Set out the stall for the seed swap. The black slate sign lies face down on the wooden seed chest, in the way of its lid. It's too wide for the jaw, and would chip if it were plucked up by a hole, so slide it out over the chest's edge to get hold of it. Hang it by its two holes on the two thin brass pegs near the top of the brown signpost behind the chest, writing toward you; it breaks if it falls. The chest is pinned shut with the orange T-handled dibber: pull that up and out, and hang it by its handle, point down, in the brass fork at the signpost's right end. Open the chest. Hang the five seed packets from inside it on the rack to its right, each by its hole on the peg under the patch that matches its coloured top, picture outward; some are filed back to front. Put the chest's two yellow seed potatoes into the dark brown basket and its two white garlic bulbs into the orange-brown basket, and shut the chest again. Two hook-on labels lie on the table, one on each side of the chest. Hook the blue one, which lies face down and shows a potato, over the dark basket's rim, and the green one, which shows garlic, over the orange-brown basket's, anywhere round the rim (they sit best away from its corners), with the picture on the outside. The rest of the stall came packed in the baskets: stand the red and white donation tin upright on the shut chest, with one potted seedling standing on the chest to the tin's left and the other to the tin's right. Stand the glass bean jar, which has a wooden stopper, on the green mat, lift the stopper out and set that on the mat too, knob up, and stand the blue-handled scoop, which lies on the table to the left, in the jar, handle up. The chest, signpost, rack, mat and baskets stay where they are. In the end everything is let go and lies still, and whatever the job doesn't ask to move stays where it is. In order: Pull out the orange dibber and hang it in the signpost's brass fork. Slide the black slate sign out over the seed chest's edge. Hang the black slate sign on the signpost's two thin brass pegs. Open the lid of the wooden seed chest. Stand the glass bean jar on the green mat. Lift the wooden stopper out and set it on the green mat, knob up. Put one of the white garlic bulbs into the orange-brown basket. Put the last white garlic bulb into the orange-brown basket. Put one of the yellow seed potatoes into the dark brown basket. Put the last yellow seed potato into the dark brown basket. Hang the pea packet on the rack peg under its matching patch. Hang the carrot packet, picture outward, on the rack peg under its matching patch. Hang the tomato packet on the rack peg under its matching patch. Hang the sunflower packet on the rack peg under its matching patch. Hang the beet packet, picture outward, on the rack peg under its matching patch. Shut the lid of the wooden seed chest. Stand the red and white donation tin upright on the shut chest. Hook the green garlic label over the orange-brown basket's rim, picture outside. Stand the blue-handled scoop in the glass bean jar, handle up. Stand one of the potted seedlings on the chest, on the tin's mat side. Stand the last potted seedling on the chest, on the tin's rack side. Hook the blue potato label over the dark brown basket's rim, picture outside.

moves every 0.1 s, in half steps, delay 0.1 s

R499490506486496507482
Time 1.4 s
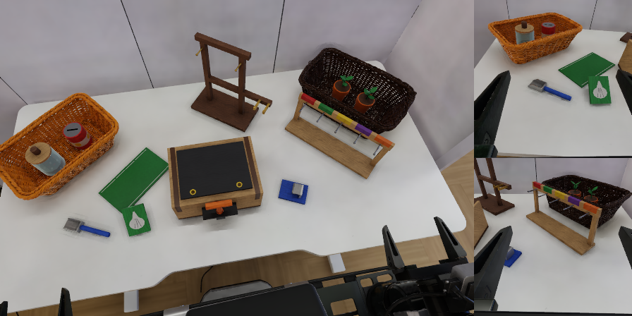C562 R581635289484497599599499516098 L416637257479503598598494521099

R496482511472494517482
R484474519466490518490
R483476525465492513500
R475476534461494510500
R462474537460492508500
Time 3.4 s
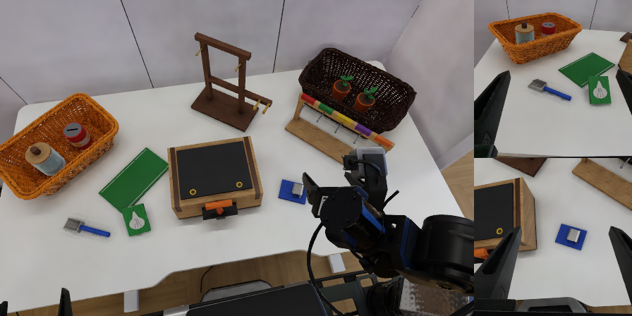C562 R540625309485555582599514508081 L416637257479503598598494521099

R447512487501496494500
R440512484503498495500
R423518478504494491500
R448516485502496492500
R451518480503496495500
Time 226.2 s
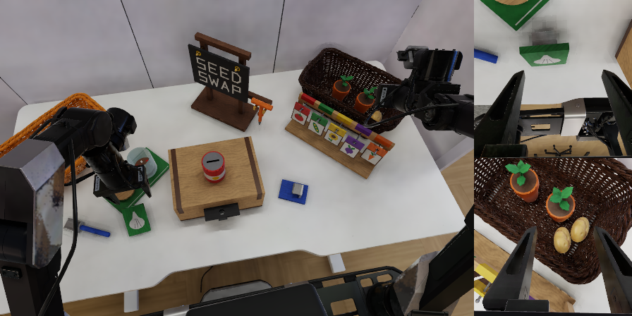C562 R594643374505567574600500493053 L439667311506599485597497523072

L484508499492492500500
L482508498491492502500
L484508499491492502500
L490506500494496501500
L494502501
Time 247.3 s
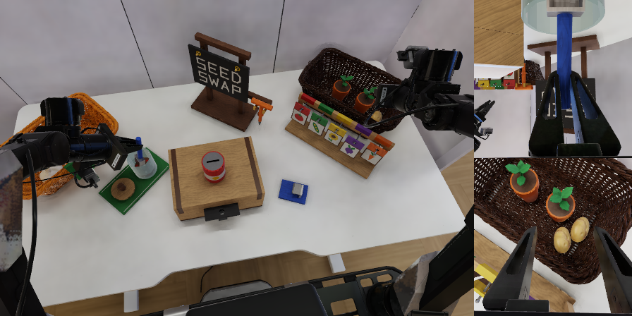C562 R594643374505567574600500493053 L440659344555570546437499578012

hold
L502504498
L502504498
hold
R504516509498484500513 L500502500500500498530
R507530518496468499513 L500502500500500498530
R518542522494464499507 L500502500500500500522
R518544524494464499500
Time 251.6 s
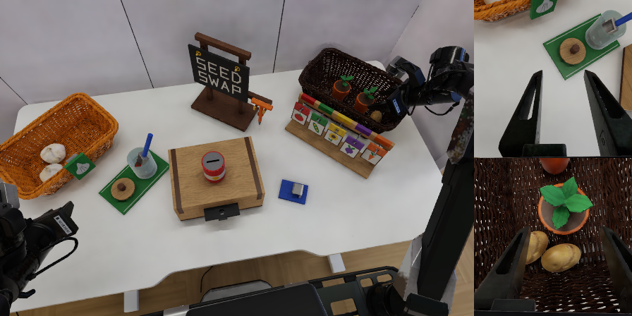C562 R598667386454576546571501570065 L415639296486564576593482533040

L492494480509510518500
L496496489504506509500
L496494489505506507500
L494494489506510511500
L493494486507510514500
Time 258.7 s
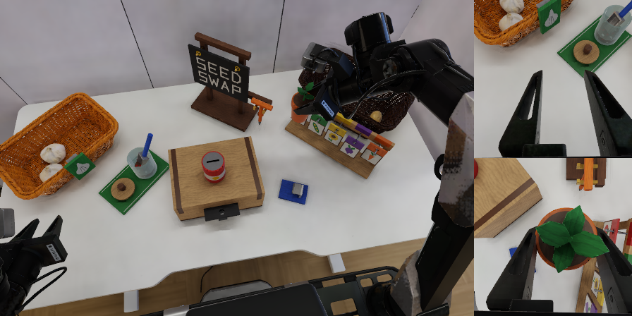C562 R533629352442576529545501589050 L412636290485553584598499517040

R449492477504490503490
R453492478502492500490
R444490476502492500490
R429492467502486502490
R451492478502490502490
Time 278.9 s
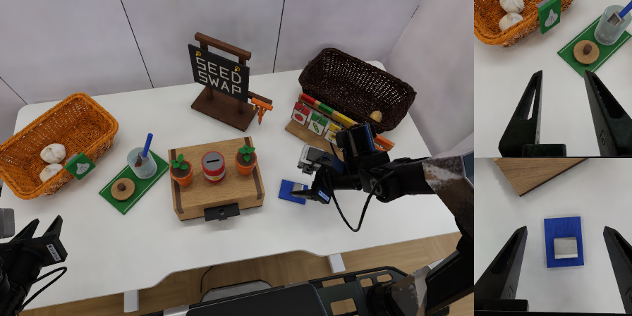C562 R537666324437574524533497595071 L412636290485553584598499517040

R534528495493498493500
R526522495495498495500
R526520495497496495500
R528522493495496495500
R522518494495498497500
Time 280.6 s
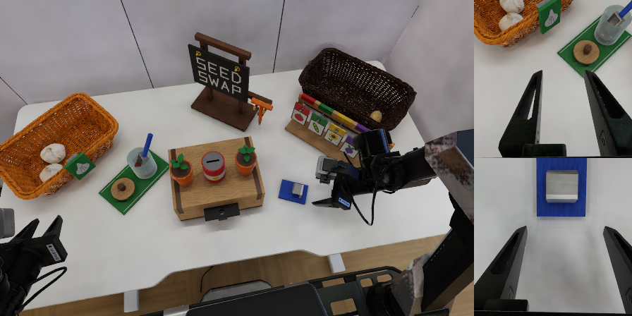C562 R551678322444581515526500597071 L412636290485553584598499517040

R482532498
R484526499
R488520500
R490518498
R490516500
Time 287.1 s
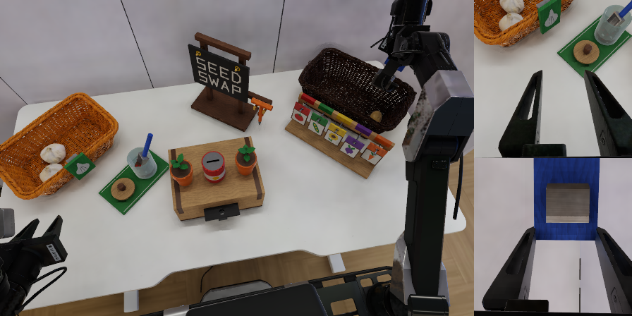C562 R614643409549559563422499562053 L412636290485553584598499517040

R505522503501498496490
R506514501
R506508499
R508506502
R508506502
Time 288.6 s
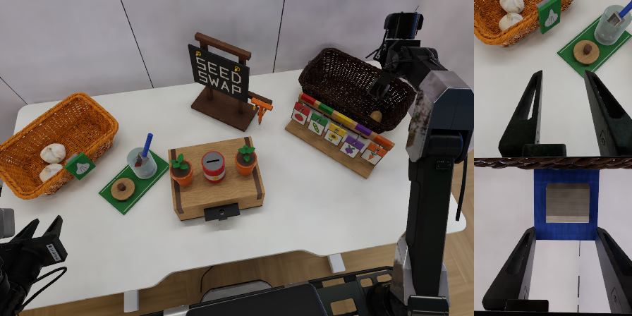C562 R615652410550558564421501561053 L412636290485553584598499517040

hold
hold
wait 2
R494504491500498500490
R488510481
R487518483
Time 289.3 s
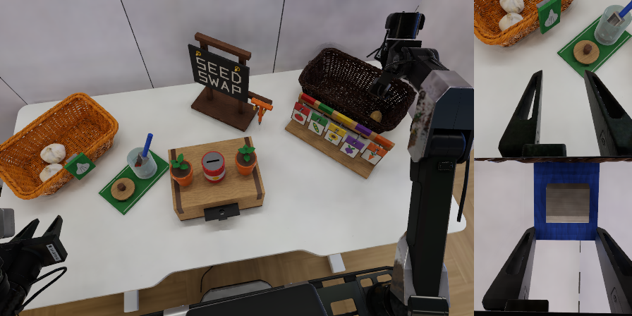C562 R615651409550557565421500561053 L412636290485553584598499517040

R493522493
R495528497
R496530497
R496530497
R496520499
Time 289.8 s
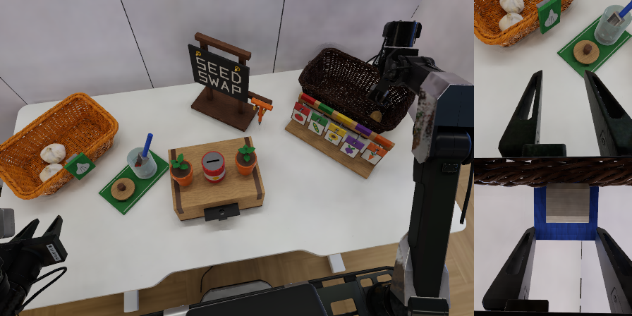C562 R615655408550557565421500561053 L412636290485553584598499517040

R496520499
R496524499
R496526499
R496526499
R496524499
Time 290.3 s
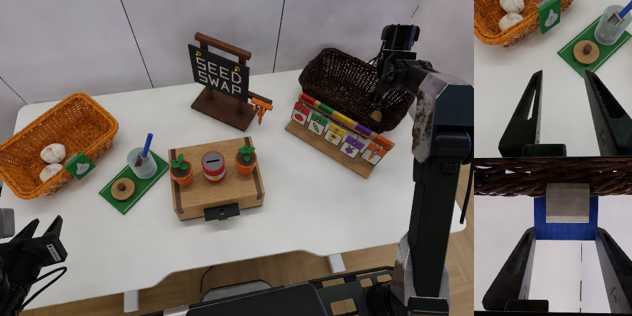C562 R615657408550556566421499561053 L412636290485553584598499517040

R496520497
R496514497
R496510499
R496510499
R496510499
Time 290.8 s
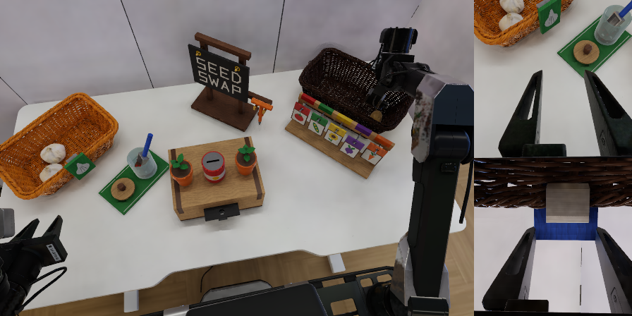C562 R615659408550557565421500561053 L412636290485553584598499517040

R496508499
R496506499
R498506500
hold
hold
hold
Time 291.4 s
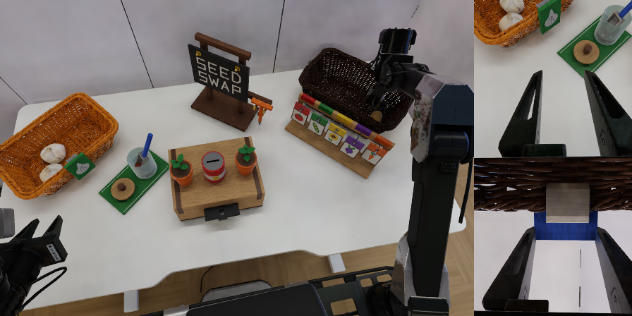C562 R614659408550557565421500561053 L412636290485553584598499517040

hold
R500502500500498500515
R500500500500498500515
R500500498500500500513
hold
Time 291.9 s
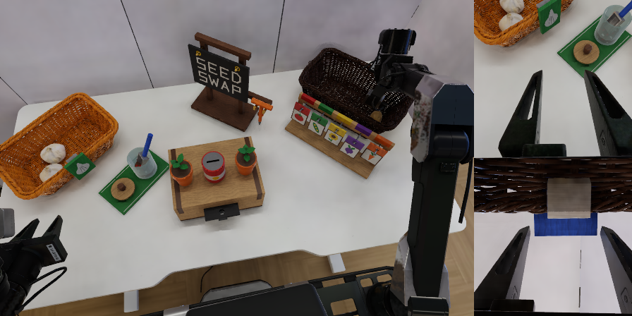C562 R614660408550557565421500561066 L412636290485553584598499517040

hold
hold
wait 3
R486474481
R470450459
R455420448
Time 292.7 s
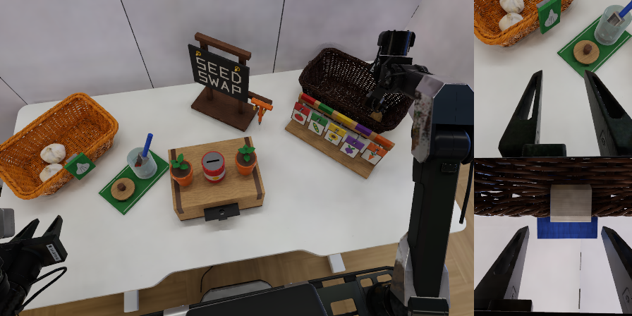C562 R613659405550558564421501561067 L412636290485553584598499517040

R454410446
R456410444
R458412445
R456408444
R456406444
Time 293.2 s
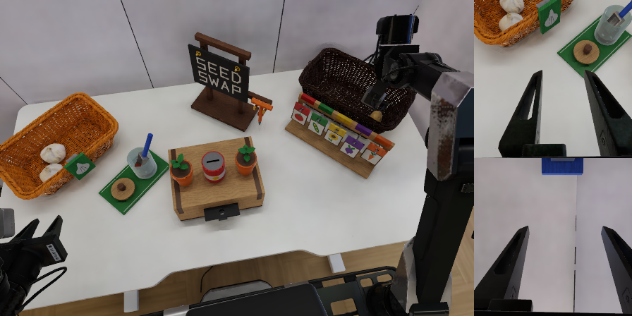C562 R603639392550558565421501561067 L412636290485553584598499517040

R472438468
R490468490
R500496498
R504504499
R504504499
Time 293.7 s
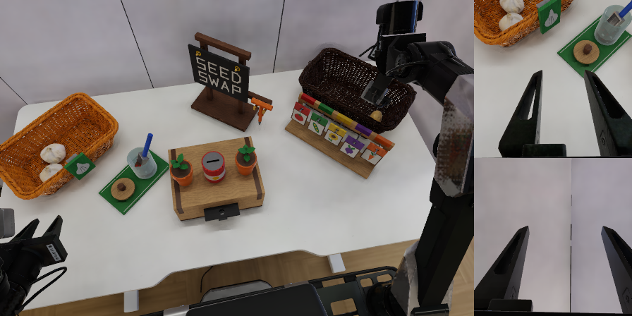C562 R597628387549557566420499560067 L412636290485553584598499517040

R504504499
hold
hold
hold
hold
hold
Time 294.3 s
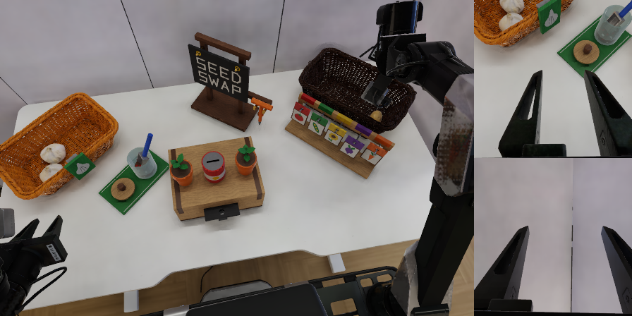C562 R597628387549557566420500560067 L412636290485553584598499517040

hold
hold
hold
hold
hold
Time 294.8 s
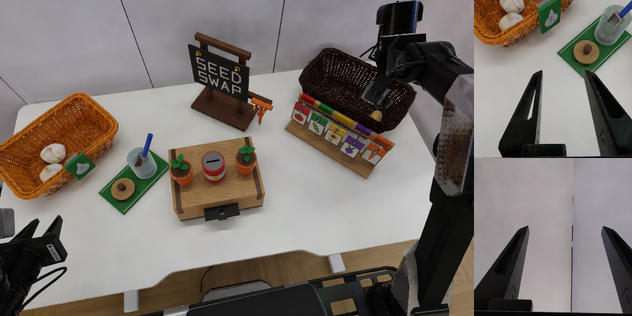C562 R598628387549557566420500560067 L412636290485553584598499517040

hold
hold
hold
hold
hold
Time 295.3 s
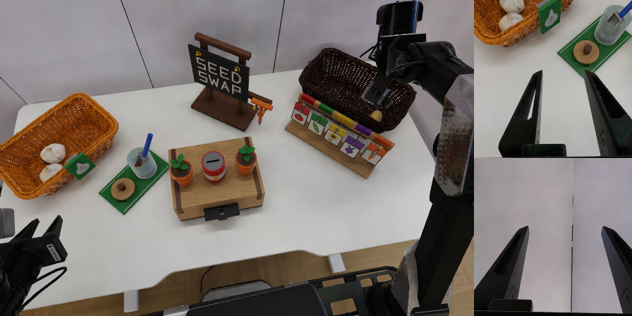C562 R598628387549557566420500560067 L412636290485553584598499517040

done
